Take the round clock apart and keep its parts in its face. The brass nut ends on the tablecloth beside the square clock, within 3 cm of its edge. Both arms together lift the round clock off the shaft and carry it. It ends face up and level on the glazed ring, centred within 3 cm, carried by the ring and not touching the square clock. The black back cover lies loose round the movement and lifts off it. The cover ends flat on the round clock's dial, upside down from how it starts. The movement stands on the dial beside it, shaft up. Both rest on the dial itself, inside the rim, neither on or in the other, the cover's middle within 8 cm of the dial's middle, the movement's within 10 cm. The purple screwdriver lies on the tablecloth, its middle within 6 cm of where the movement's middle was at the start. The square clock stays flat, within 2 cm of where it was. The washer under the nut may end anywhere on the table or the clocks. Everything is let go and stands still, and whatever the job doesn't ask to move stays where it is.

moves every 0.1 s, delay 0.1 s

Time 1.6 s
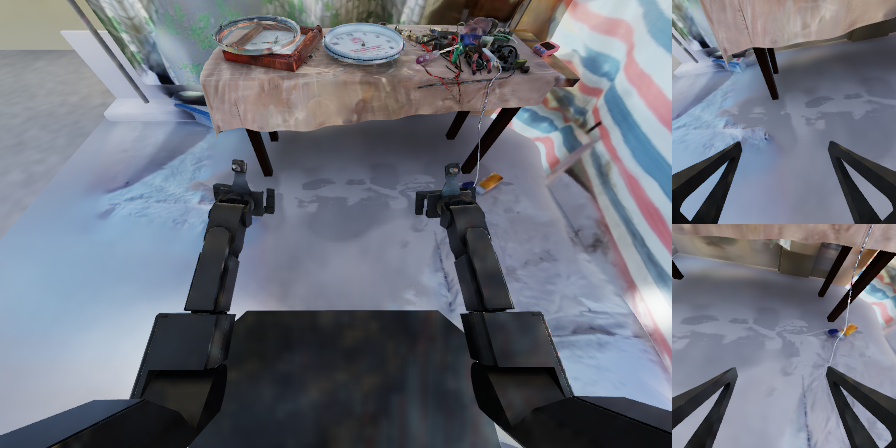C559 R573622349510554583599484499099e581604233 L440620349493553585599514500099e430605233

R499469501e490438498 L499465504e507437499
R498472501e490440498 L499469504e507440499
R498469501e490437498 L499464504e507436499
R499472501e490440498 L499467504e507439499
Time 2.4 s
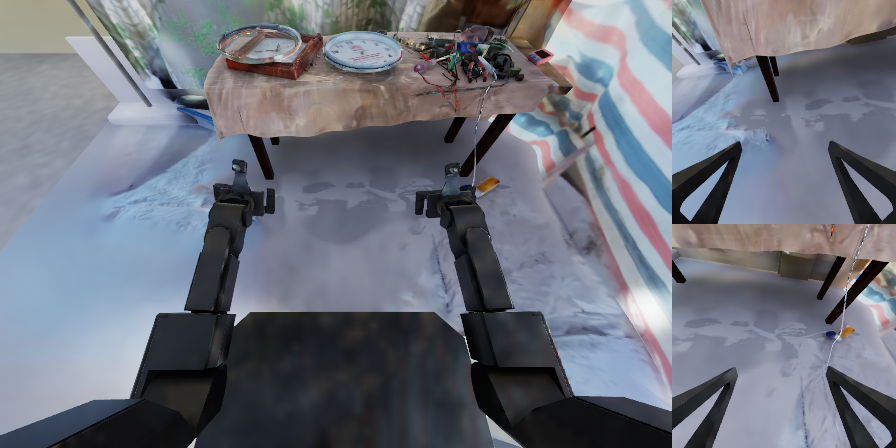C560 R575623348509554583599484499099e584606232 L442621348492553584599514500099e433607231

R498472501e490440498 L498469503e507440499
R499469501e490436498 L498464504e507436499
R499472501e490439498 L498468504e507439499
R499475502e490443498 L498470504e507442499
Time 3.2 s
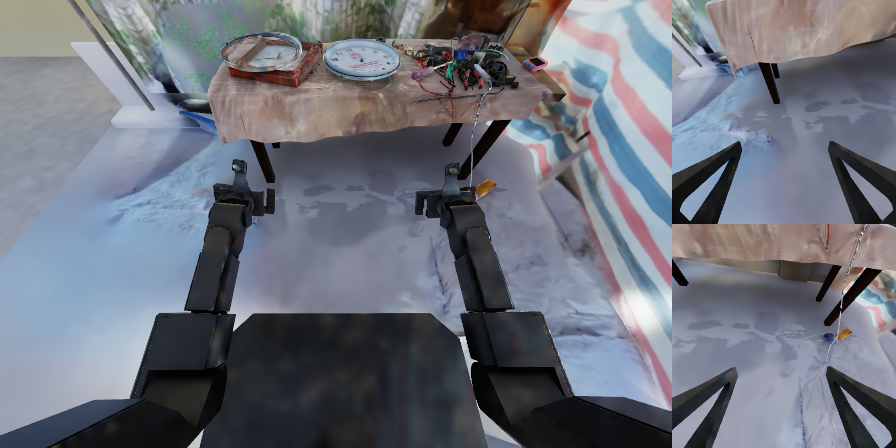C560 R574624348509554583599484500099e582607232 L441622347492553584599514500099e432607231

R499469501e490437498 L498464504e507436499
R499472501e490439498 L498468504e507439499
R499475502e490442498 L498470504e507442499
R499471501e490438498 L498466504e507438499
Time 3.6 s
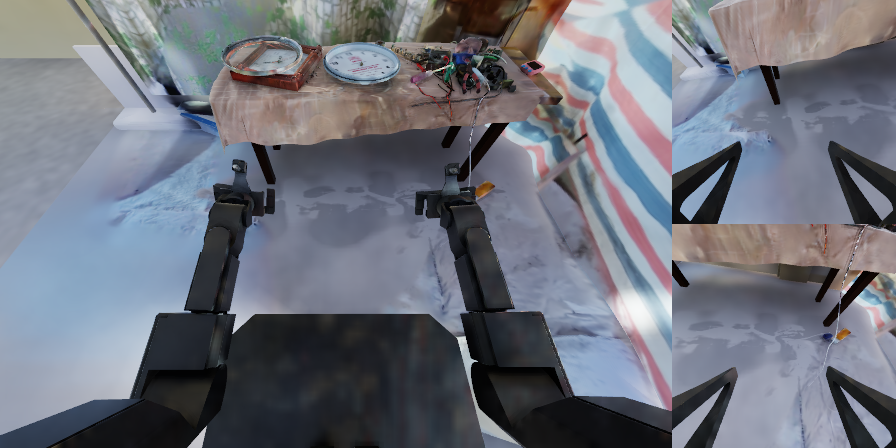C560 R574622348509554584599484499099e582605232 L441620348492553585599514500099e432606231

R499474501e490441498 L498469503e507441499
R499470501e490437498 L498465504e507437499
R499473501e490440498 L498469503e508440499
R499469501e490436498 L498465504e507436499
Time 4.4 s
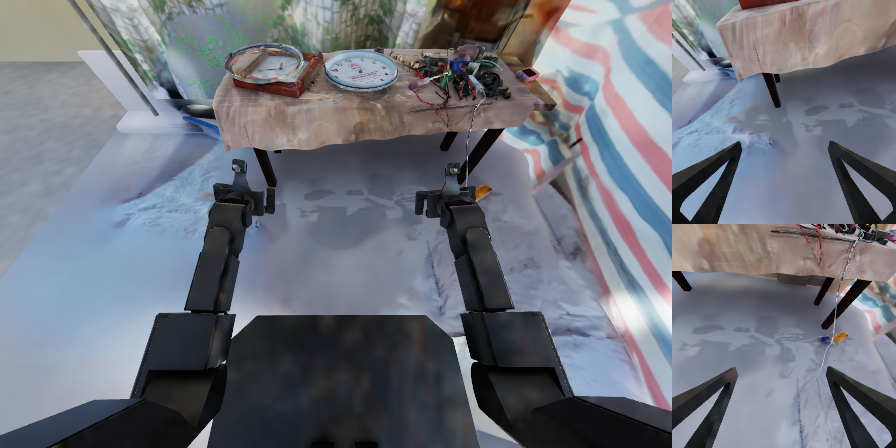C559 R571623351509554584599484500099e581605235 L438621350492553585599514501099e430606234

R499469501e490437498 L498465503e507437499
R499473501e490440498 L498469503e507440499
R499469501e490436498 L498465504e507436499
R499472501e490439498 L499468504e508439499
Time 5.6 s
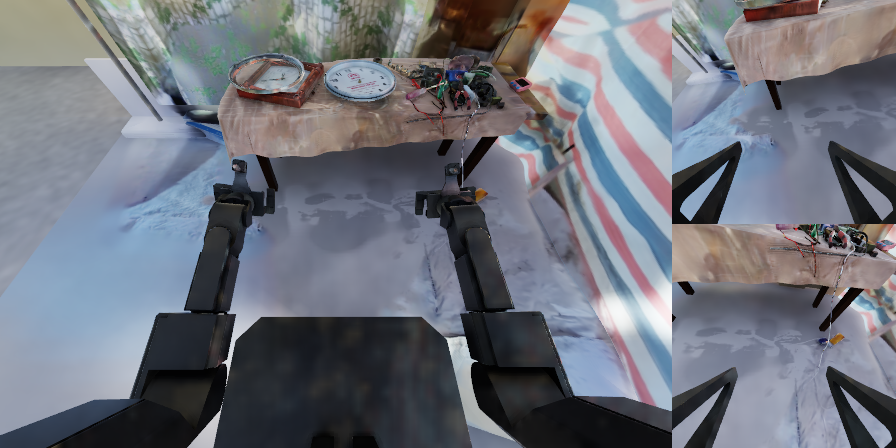C559 R575627347510555583599484499099e583609231 L442625347493553584599514500099e432610230

R499471502e490438498 L499467504e508438499
R499474501e490441498 L498470503e507441499
R499470501e490437498 L498465503e507437499
R499473501e490440498 L498469503e508440499
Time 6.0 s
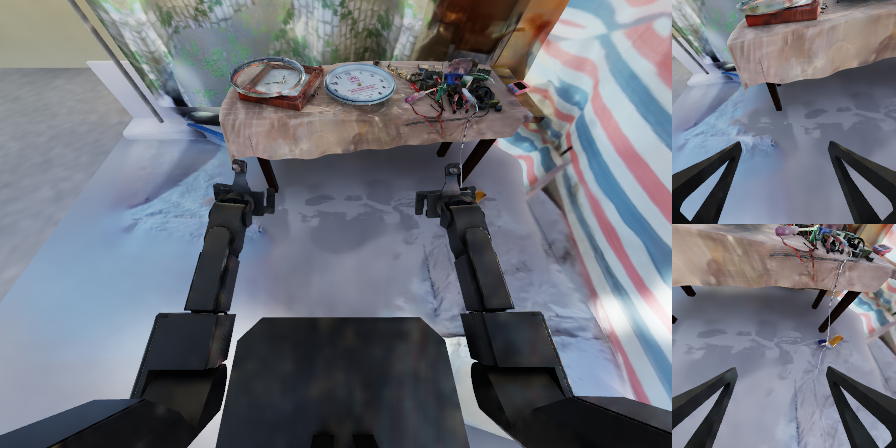C559 R576621350510554583599484499099e584604234 L443619351493553584599514500099e433604234

R499469501e490436498 L498465504e508436499
R499472501e490439498 L498468504e507439499
R499475501e490442498 L499471504e507442499
R499471501e490438498 L498467504e507438499
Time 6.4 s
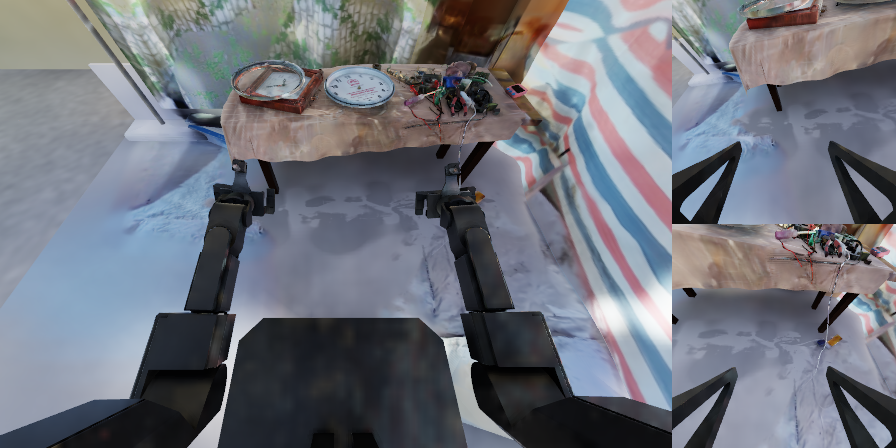C560 R570621350510555583599484499099e578603234 L437619350493553584599514500099e427604234

R499474501e490441498 L499470503e508441499
R499470501e490437498 L498465503e507437499
R499473501e490440498 L498469503e507440499
R499469501e490437498 L498465504e508436499
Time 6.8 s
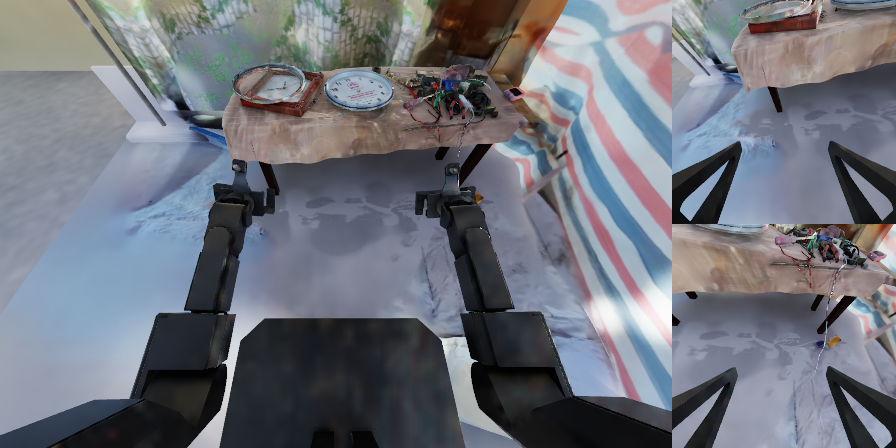C559 R573623349510555583599484499099e581606233 L440621349493553584599514500099e430606233

R499472501e490439498 L498468504e507439499
R499475501e490443498 L498471504e507442499
R499471501e490438498 L498467504e507438499
R499474501e490441498 L498470503e507441499
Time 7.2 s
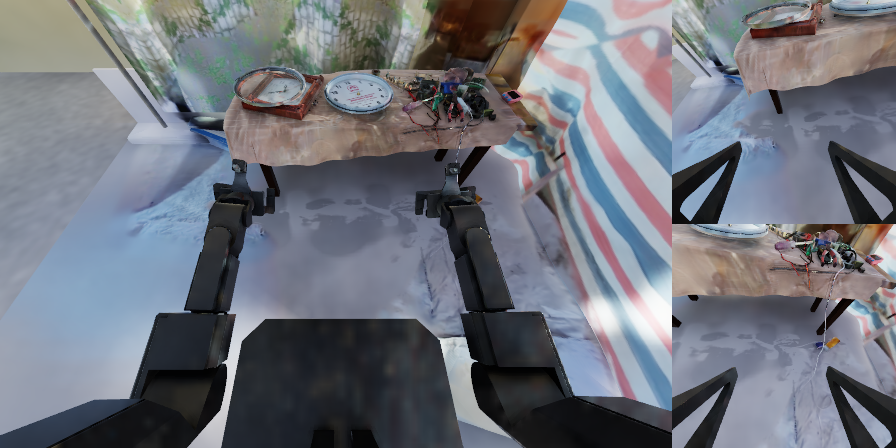C560 R570628350509554584599484500099e579610234 L437626349492553585599514501099e429611232

R499470501e490437498 L499465503e508437499
R499473501e490441498 L498469503e507440499
R499469501e490437498 L498465504e507436499
R499473501e490440498 L498468504e508439499
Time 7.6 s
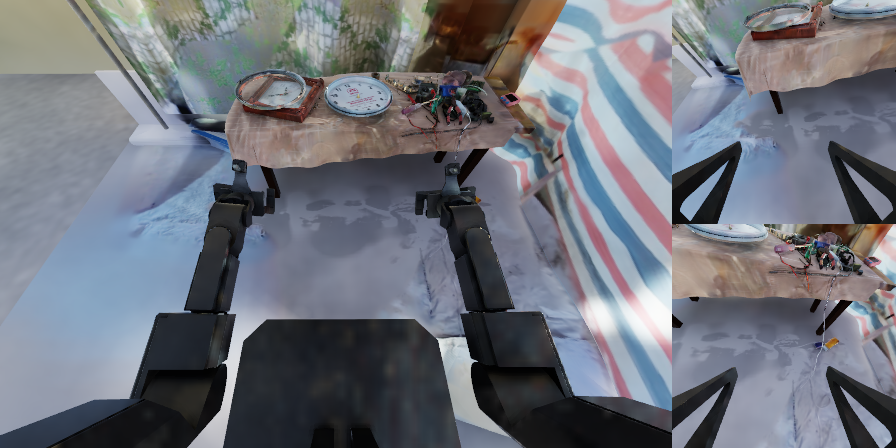C559 R577622348511555583599484498099e584605232 L444620350494553584599514499099e433606233

R499475502e490443498 L498470504e507442499
R499471502e490438498 L498466504e507438499
R499474501e490441498 L498470503e507441499
R499470501e490438498 L499466504e508437499
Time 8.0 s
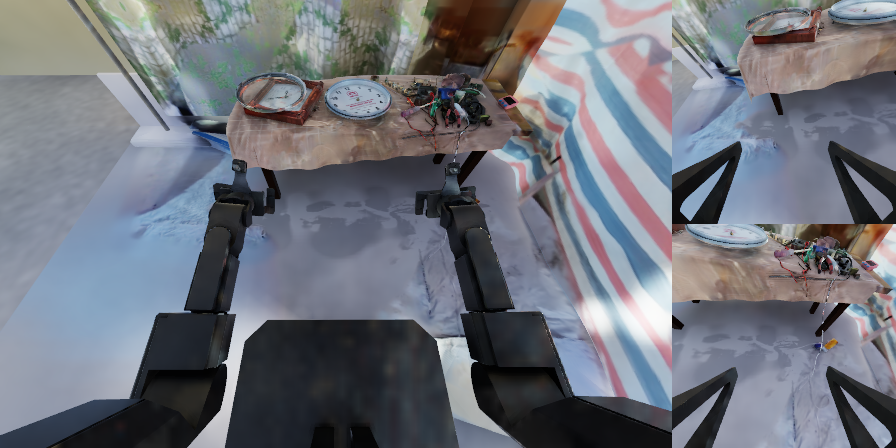C559 R574626347510554583599484498099e581608231 L441624349493553585599514499099e430609232

R499473501e490440498 L498469503e507440499
R499469501e490436498 L498465504e507436499
R499472501e490440498 L498468503e507439499
R499475502e490442498 L499470504e507442499
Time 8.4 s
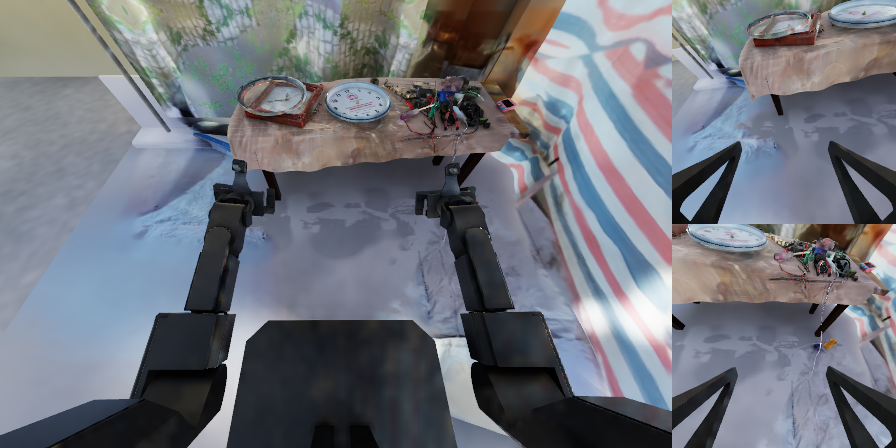C559 R575623350509555583599484500099e584606234 L442621349492553584599514501099e433607232

R499471501e490438498 L498467504e507438499
R499474501e490441498 L498470503e508441499
R499470501e490437498 L498466503e507437499
R499473501e490440498 L498469503e508440499
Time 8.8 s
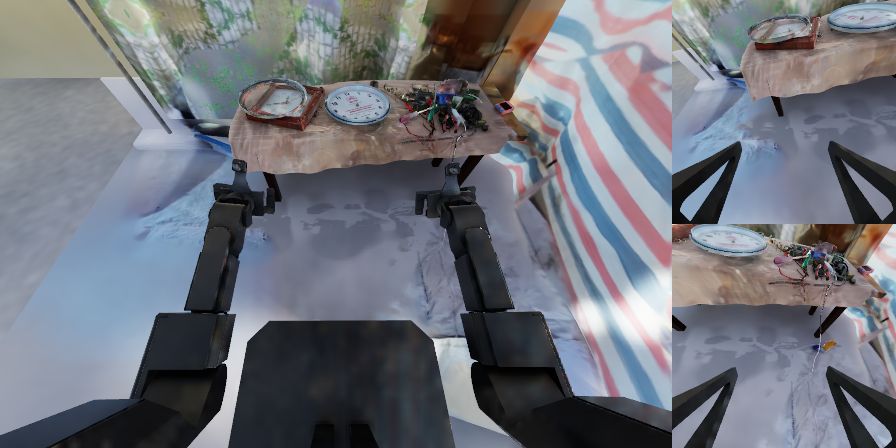C559 R572624350510554583599484499099e580606234 L439622350493553585599514500099e430607233

R499469501e490436498 L498465503e507436498
R499473501e490440498 L498468503e507439499
R498475502e490443498 L498470504e507442499
R499471501e490439498 L498467504e508438499
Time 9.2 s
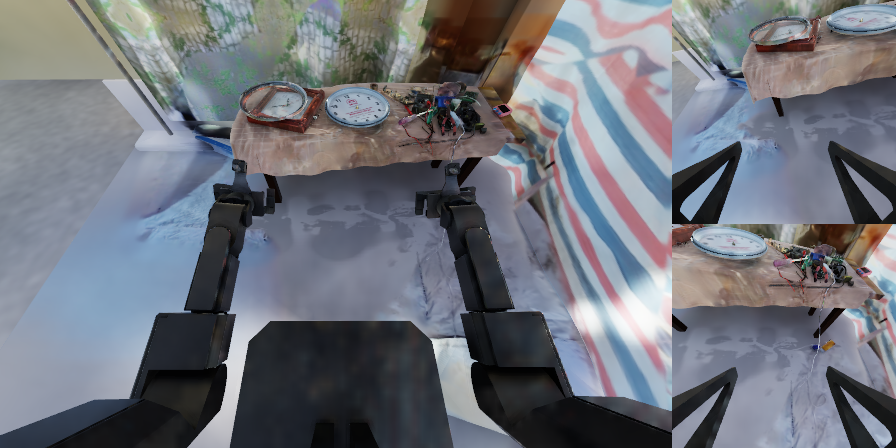C559 R578622350510554583599484498099e585605234 L445620351493553585599514499099e434606234

R499474501e490441498 L498470503e507441499
R499470501e490437498 L498466503e507437499
R499473501e490440498 L498469503e507440499
R499469501e490437498 L498465503e507436499
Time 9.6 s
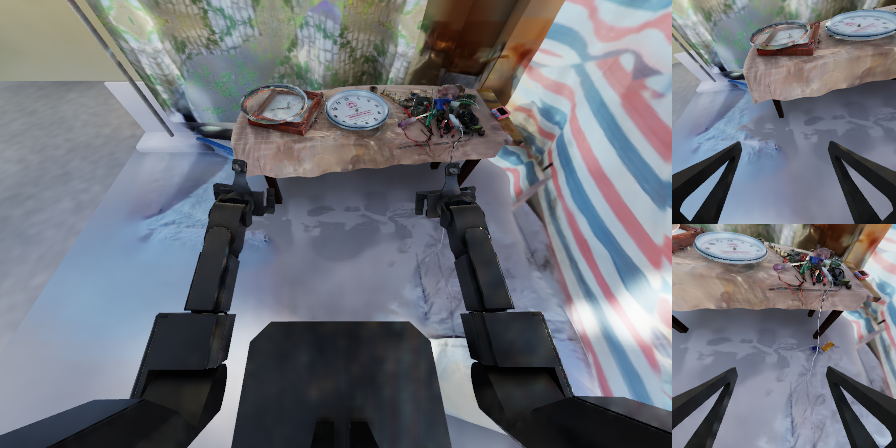C559 R574623350509555583599484499099e582606234 L441621350492553584599514500099e431606233

R499472501e490440498 L498468503e507439499
R499475502e490443498 L499471504e508442499
R499471502e490438498 L498467504e508438499
R499474501e490441498 L498470503e507441499
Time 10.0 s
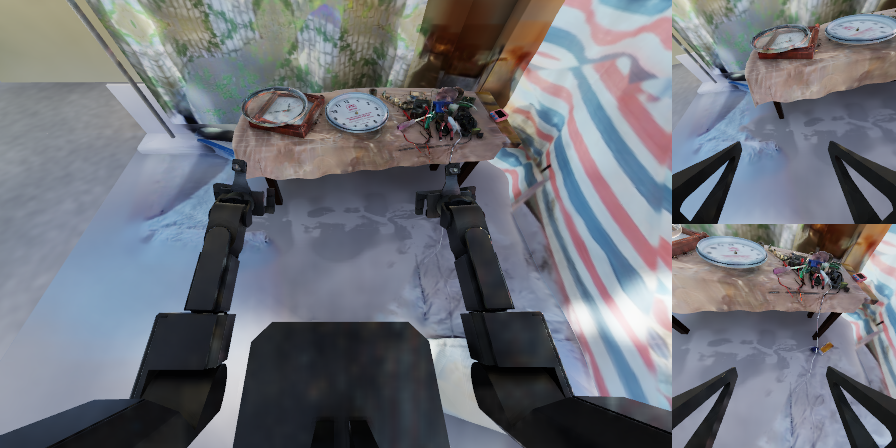C560 R573622346509554584599484500099e582605230 L440620345492553585599514500099e431606229

R499470501e490437498 L498466503e507437499
R499473501e490440498 L498469503e507440499
R499469501e490436498 L498465504e508436499
R499472501e490439498 L498468503e507439499
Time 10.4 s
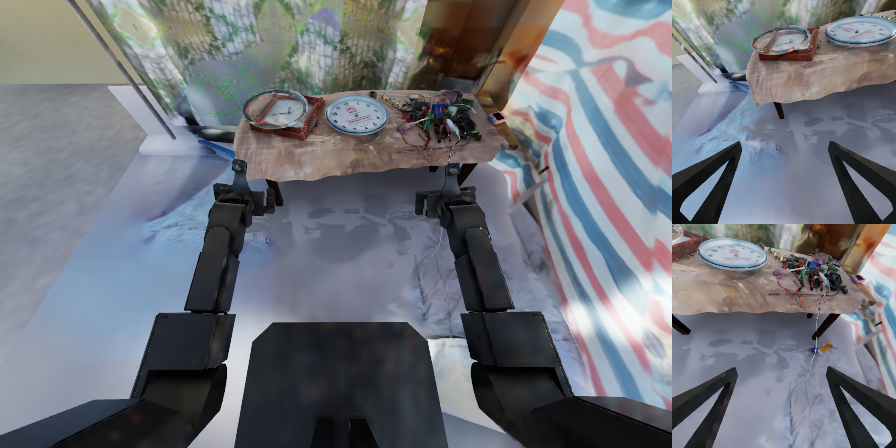C559 R576622352510555583599484499099e584605236 L443620352493553584599514500099e434605236

R499475502e490442498 L498471504e507442499
R499471501e490439498 L498467504e507438499
R499474501e490441498 L498470503e507441499
R499470501e490437498 L498466503e508437498
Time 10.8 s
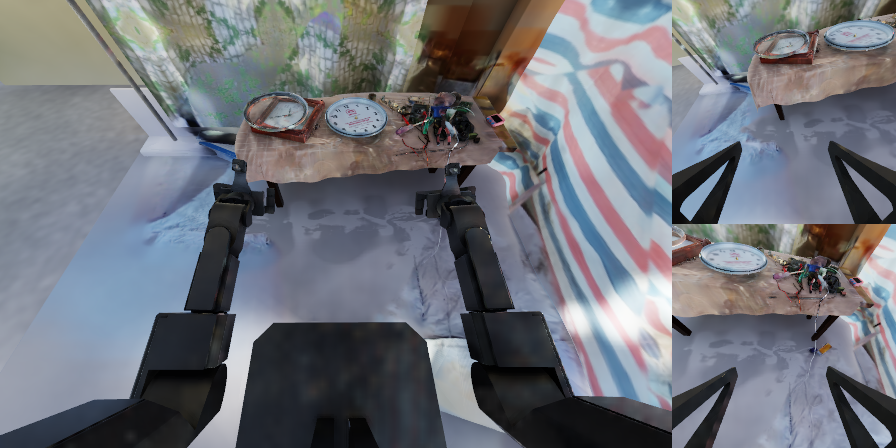C560 R572626347510554583599484499099e580609231 L439624347493553585599514500099e430610231

R499473501e490440498 L498469503e507440499
R499469501e490437498 L498465504e508436499
R499472501e490439498 L498468503e508439499
R499475502e490442498 L498471504e508442499
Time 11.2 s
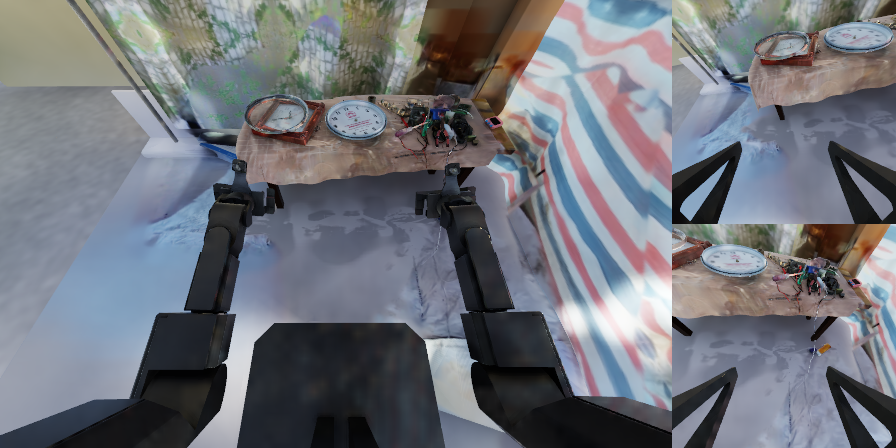C560 R579624348510555583599484499099e587607233 L446622349493553584599514500099e436608232

R499471501e490438498 L498467504e507438499
R499474501e490441498 L499470503e507441499
R499476501e490443498 L498472503e507443499
R499479501e490447498 L498475503e507446499
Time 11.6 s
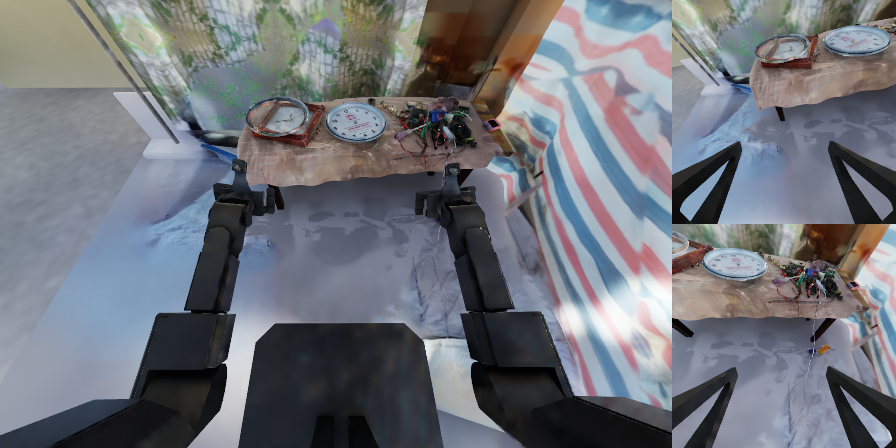C559 R578623350509554584599484499099e587606234 L445621350492552585599514500099e436607233

R499482500e491449498 L498479503e507449499
R498484500e491452499 L498482502e507452499
R499484500e492455499 L499482501e507454499
R499484500e492458499 L499481501e507457499
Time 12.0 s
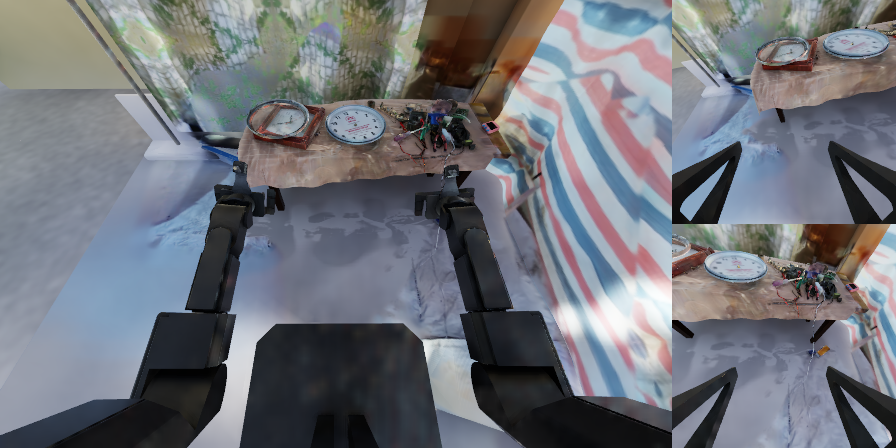C559 R573624347509554584599484499099e581605231 L440622348493552585599514500099e430605231

R499484500e492461498 L500482501e507460499
R499483500e492464499 L501483501e507463499
R499483500e494466499 L501483500e506466499
R500483500e496469499 L501482500e505469499
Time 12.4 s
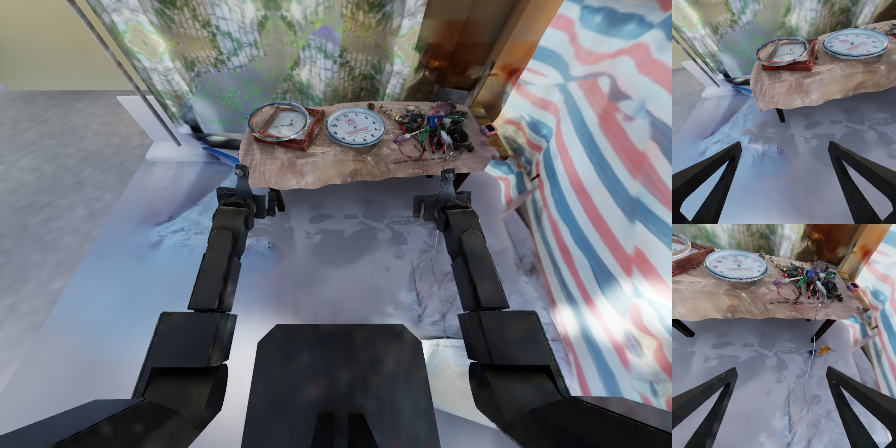C560 R572629349508554584599484501099e581607232 L439627347492552585599514501099e432608230

R501483500e497471499 L499483500e504472499
R500483500e497474499 L500484500e503474499
R500483500e498477499 L500484499e502477499
R499484500e499480499 L500483499e501480499
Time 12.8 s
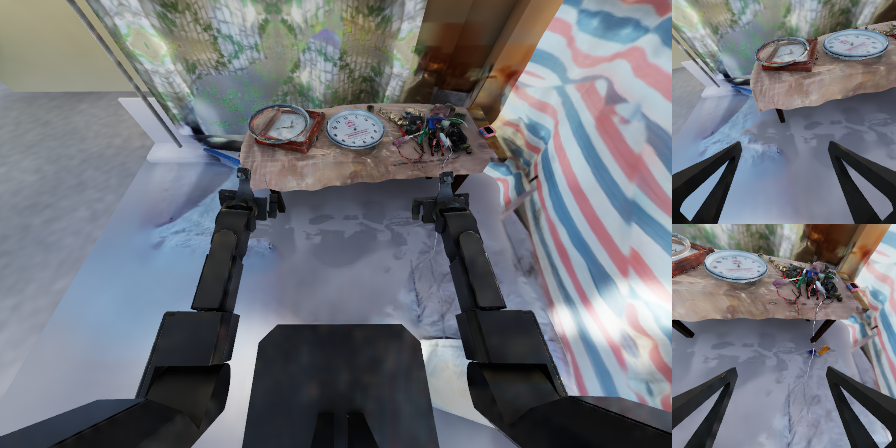C560 R575628349508555583599484500099e583603232 L442625348492552585599514501099e435604231

R500484500e499483500 L500484500e501483499
R500486500e499486500 L500487500e501486500
R500489500e500489500 L501490500e501489500
R500492500 L501493500
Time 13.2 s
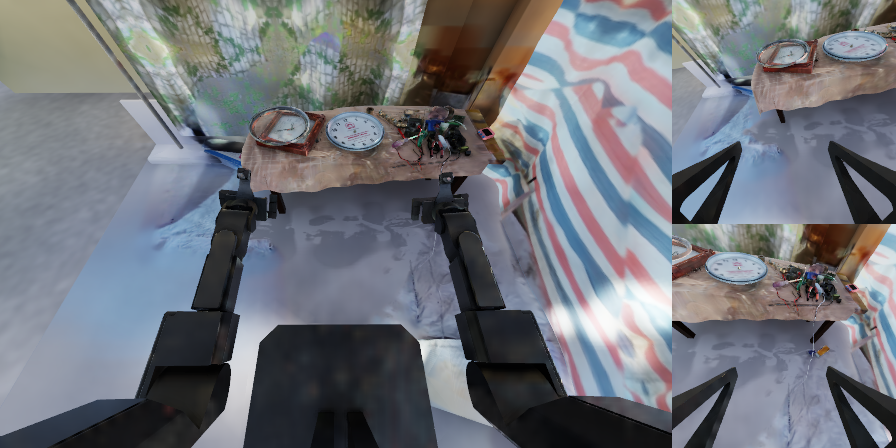C560 R574635347509555583599484500099e581611230 L441632347493553585599514500099e433611230

R499495501 L501495501
R499496501 L501496501
R499496501 L501497501
R499496501 L501497501
R499496501 L501497500
R500496501 L500497500
R500497500 L500497501
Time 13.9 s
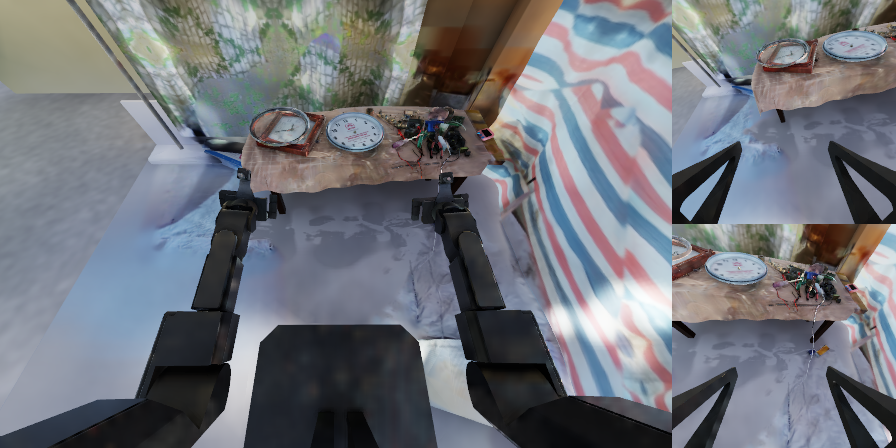C560 R574636347509555583599484500099e581611230 L441633347493553585599514500099e433611230

L500497501
L500498500
hold
hold
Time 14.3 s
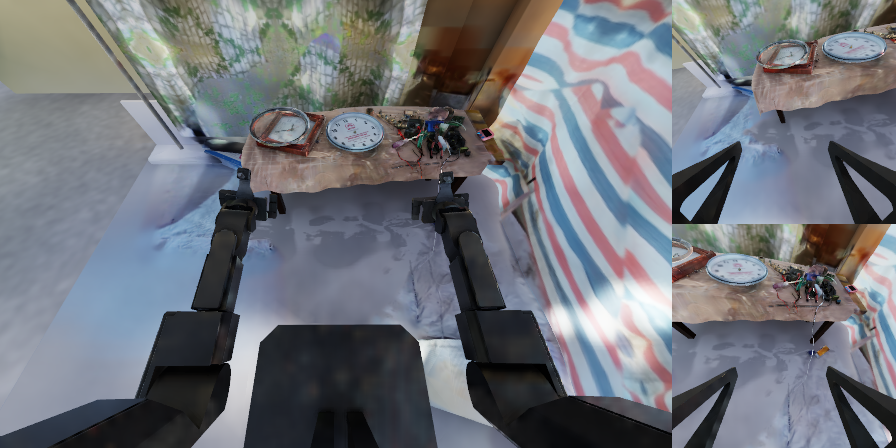C560 R574635347509554583599484500099e580611231 L441632347493552585599514500099e433611230

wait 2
B505501501
B509502501
B514503500
B518504500
B520504500
B520505500
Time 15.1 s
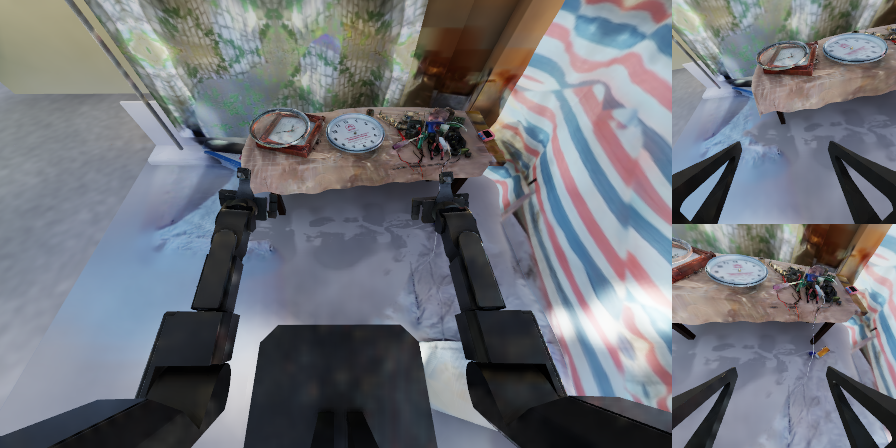C559 R575630353509554583599484500099e581606236 L442627353493552585599514500099e434606235

B520505500
B520505500
B520505500
B520505500
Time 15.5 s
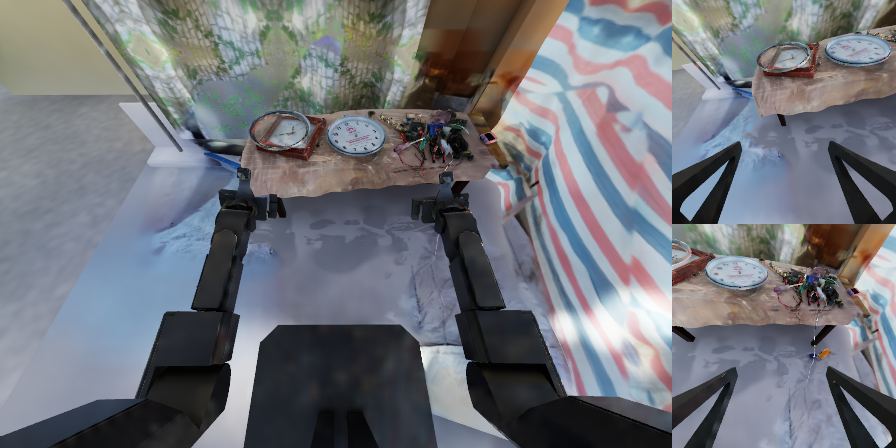C560 R577629351510554583599484499099e583605234 L444627352493552585599514499099e436606235

B520505500
B520505500
B520505500
B520504500
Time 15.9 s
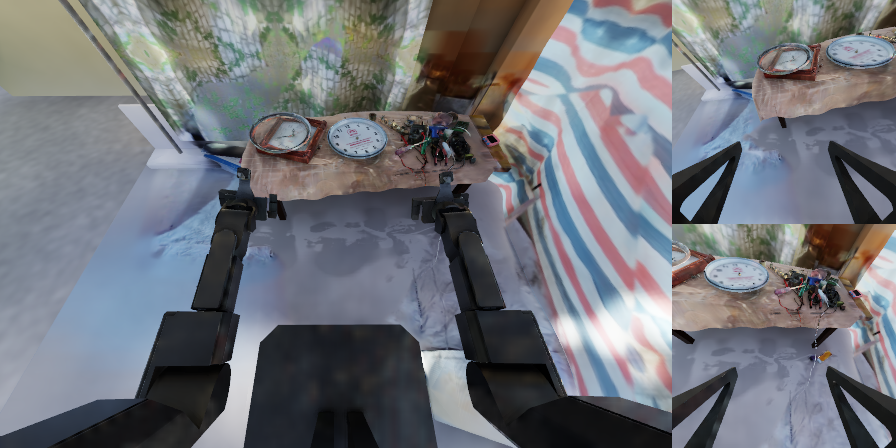C559 R574631351510554583599484499099e579607234 L441628353494552585599514499099e432607235

B520504500
B520504500
B521505500
B521505500
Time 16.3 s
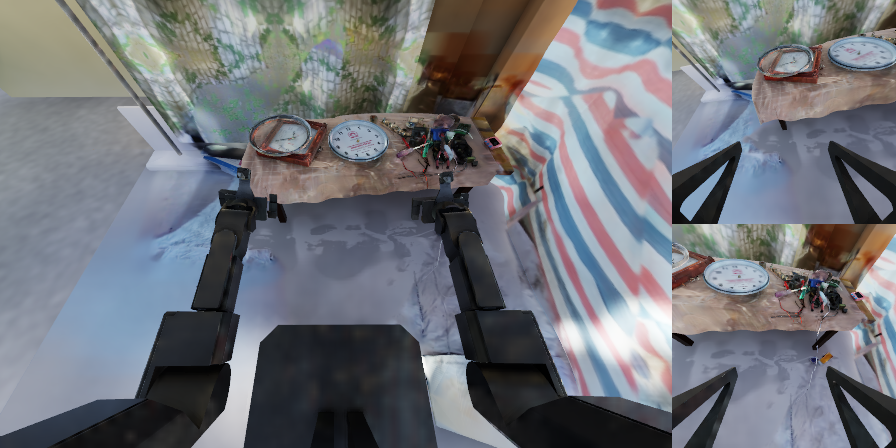C559 R576630352509554583599484500099e582606236 L443627353493552585599514500099e435607235

B521505500
B520505500
B520505500
B520505500
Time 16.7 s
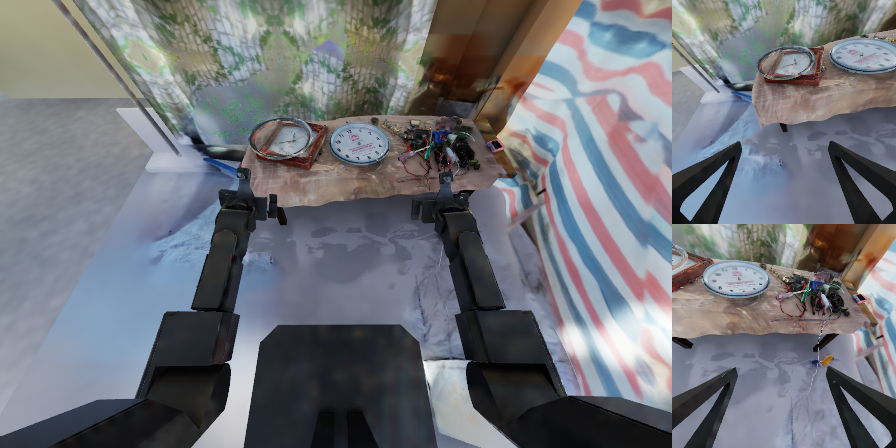C559 R575631351510554583599484499099e581607234 L442628352494552585599514499099e434607235

B520505500
B520505500
B520505500
B520505500
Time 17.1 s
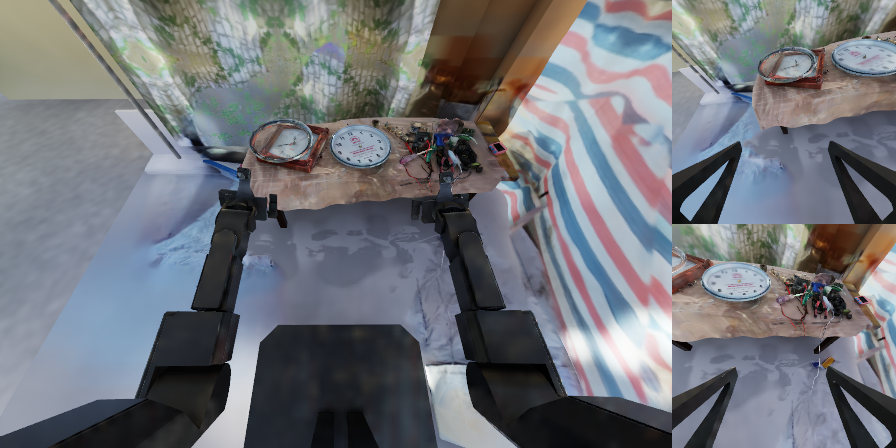C560 R574628349509554583599484500099e580604232 L441625349493552585599514500099e433604232

B520505500
B520505500
B520504500
B520504500
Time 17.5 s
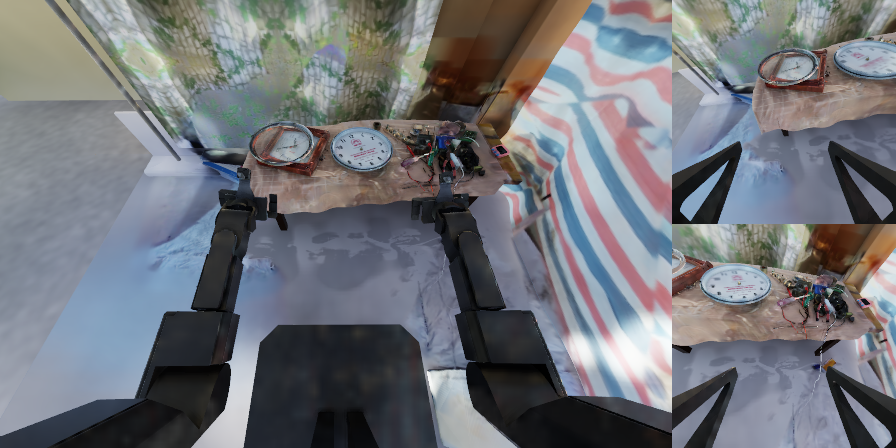C560 R580630349510554583599484498099e585606233 L447627352494552585599514498099e437606234

B520504500
B520505500
B520505500
B520505500
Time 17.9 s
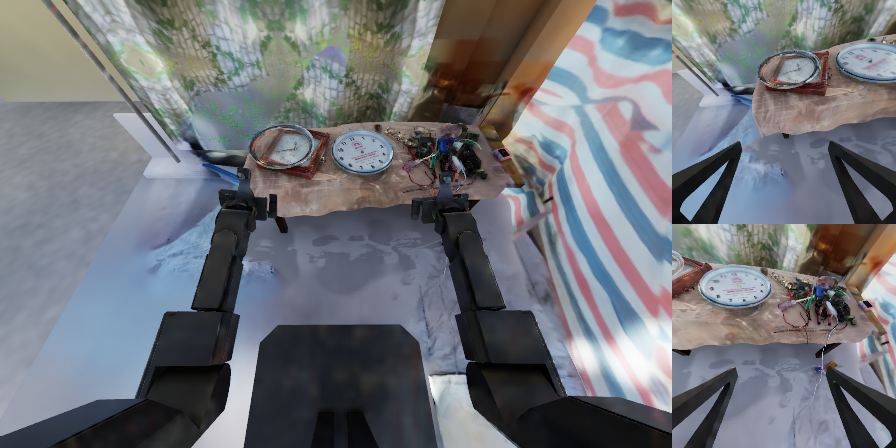C559 R574630353509554583599484500099e581606236 L441627353493552585599514500099e434606236

B520505500
B520505500
B521505500
B521505500
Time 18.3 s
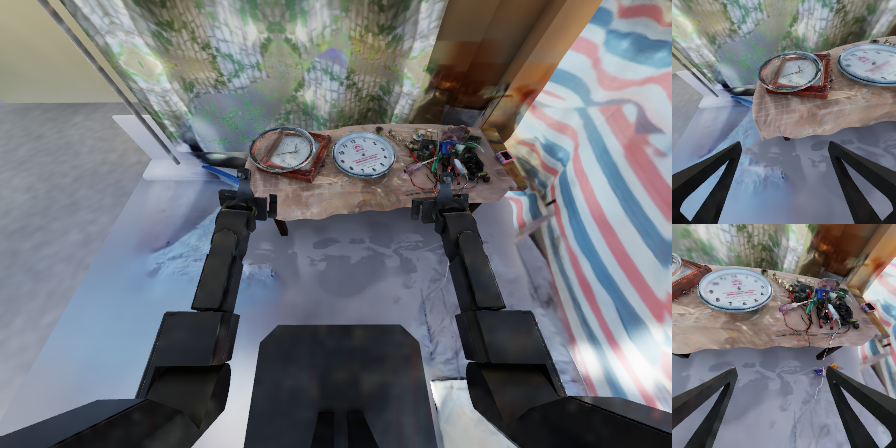C559 R572632353509554583599484500099e579608237 L440629354493552585599514500099e432608236

B521505499
B520505500
B520505500
B520505500
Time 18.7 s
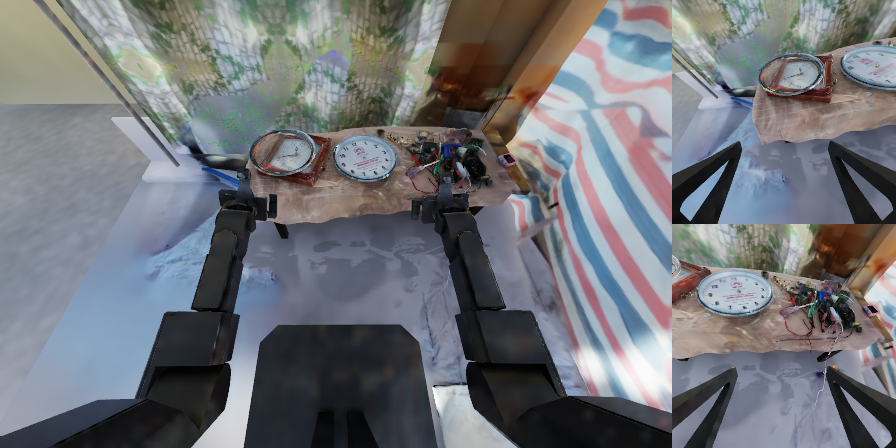C559 R575631350509554583599484500099e581607233 L442628350493552585599514500099e434607233

B520504500
B520504500
B520504500
B520505500
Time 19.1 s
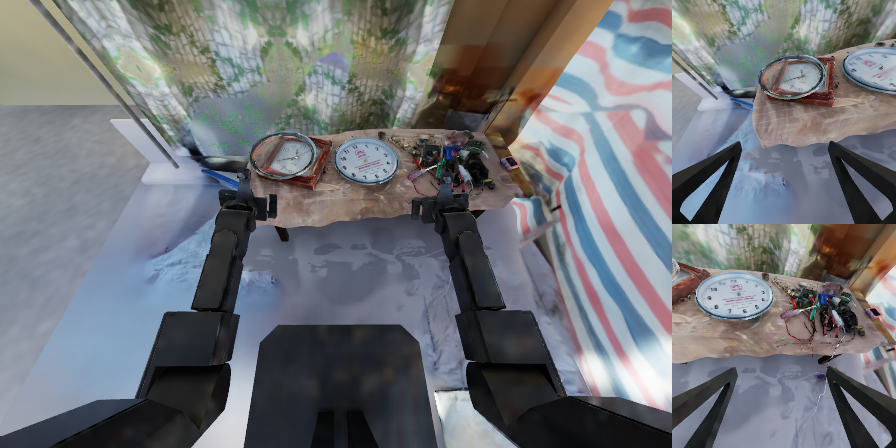C559 R578631350509554583599484500099e585607234 L445628351493552585599514500099e437607233

B520505500
B520505500
B520505500
B520505500
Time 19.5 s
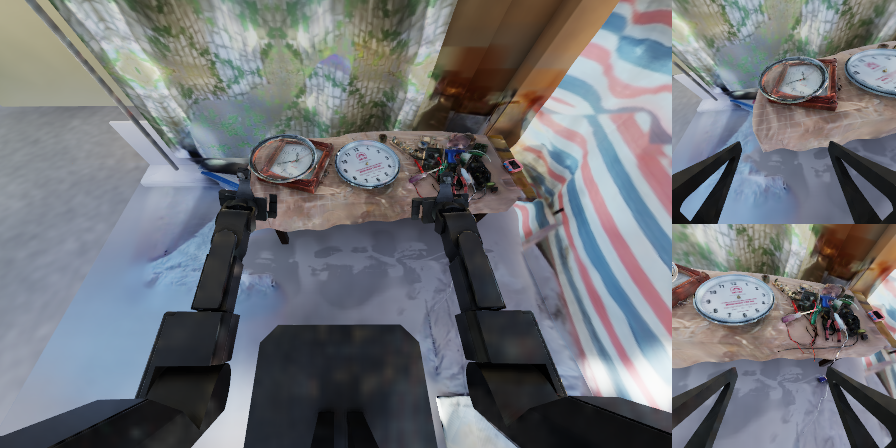C559 R576631350509554583599484499099e582607233 L443629351493552585599514499099e435608233

B520505500
B520505500
B520505500
B520505500
